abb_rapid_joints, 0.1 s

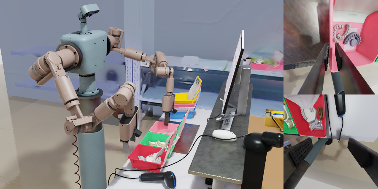R joints -53 72 99 -93 29 139 1, 429 -379 176, -9 21 -97, -1 -98 -21, 81. L joints 15 80 4 -74 -83 69 -64, 473 141 68, 0 -21 -98, -1 -98 21, 14. Camera 941 -1619 924, -32 88 -34, 94 34 0
T_ROB_R: MoveAbsJ [-52.9,71.5,99.5,-93.3,28.9,139.1,1.3], vmax, fine, tool0;
T_ROB_R: g_MoveTo 81.1;
T_ROB_L: MoveAbsJ [15.4,79.8,3.9,-73.8,-82.7,68.6,-63.7], vmax, fine, tool0;
T_ROB_L: g_MoveTo 13.9;

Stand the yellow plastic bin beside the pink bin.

T_ROB_R: g_MoveTo 81.6;
T_ROB_L: MoveAbsJ [15.3,79.7,3.9,-74.1,-82.7,68.7,-64.1], vmax, fine, tool0;
T_ROB_L: g_MoveTo 14.0;
